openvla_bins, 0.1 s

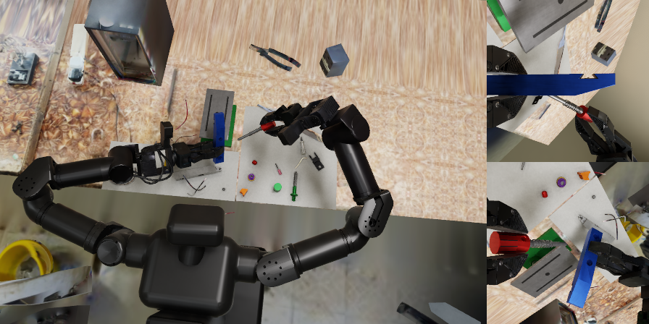R 79 -122 1278, -60 8 79, -52 -80 -31, 29. L -87 -51 1330, 89 -20 40, 44 51 -74, 26. Camera 1445, 0 -28 -96

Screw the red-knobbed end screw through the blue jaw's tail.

126 127 125 132 130 124 0 128 128 128 128 128 128 0
